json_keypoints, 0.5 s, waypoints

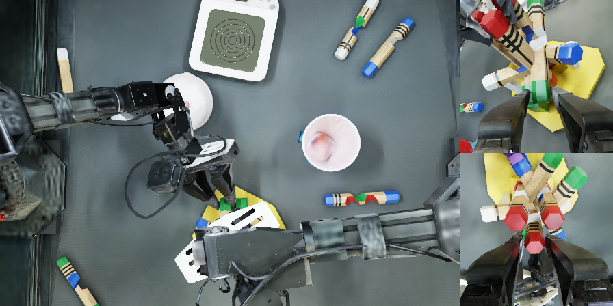R -70 37 149, 0 0 -100, -54 84 0, 22. L -27 51 75, -81 -41 -41, -19 86 -48, 22. Camera 7 -5 863, 7 6 -100, 0 -100 -6
{"right": {"points": [-69.2, 36.9, 269.0, -58.6, 18.8, 149.0, -81.0, 54.2, 149.0]}, "left": {"points": [70.2, 100.2, 124.5, -31.3, 68.5, 65.2, -23.3, 32.9, 85.0]}}

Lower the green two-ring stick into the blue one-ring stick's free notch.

{"right": {"points": [-69.2, 36.9, 269.0, -64.4, 28.1, 149.0, -75.1, 44.9, 149.0]}, "left": {"points": [69.6, 103.4, 122.9, -28.8, 60.2, 68.5, -24.6, 43.2, 78.2]}}
